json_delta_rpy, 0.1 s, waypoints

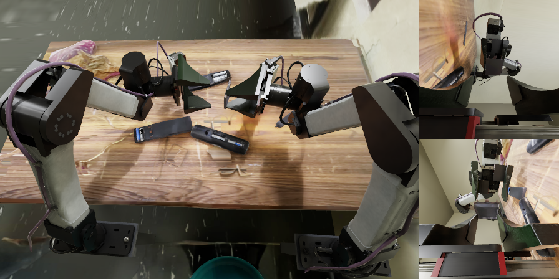R 352 -29 154, 21 98 0, 0 0 -100, 51. L 375 39 141, 13 -99 -3, 9 -2 100, 86. Camera 12 -14 628, 42 6 -91, 6 -100 -4

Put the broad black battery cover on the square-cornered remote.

{"right": {"position": {"x": 0.4, "y": 0.1, "z": -1.2}, "rotation": {"roll": -0.3, "pitch": 0.4, "yaw": -0.5}, "grip": 0.38}, "left": {"position": {"x": -0.6, "y": 2.1, "z": 15.3}, "rotation": {"roll": -0.6, "pitch": -4.1, "yaw": 0.1}, "grip": 1.00}}
